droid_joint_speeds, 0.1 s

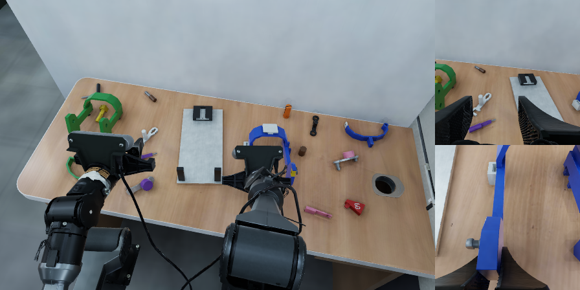R joints -3 73 -20 33 11 -41, 256 -130 47, 55 11 -83, 18 -98 -1, 10. L joints 7 17 -21 -15 33 10, 192 150 215, 92 -1 -39, 4 -99 10, 46. Camera -178 -117 807, 56 11 -82, 20 -98 1

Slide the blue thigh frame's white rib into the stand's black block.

[0.02, -0.17, -0.13, -0.54, 0.28, 0.70, 1.00, -0.11, 0.35, -0.17, -0.29, 0.15, -0.30, 0.71]
